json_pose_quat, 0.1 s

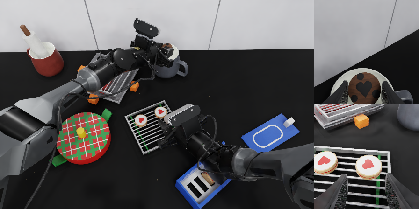R 359 -65 44, 75 50 -43, 55 -83 0, 40. L 572 -57 107, 69 -59 -42, -62 -78 6, 36. Camera 16 -37 628, 56 0 -83, 1 -100 0
{"right": {"position": [0.359, -0.065, 0.044], "rotation": [0.153, -0.810, -0.243, -0.511], "gripper": 0.040}, "left": {"position": [0.572, -0.057, 0.107], "rotation": [0.201, 0.800, -0.265, 0.499], "gripper": 0.036}}

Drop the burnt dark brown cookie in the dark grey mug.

{"right": {"position": [0.361, -0.066, 0.046], "rotation": [0.153, -0.808, -0.239, -0.517], "gripper": 0.041}, "left": {"position": [0.572, -0.056, 0.106], "rotation": [0.200, 0.800, -0.265, 0.499], "gripper": 0.033}}
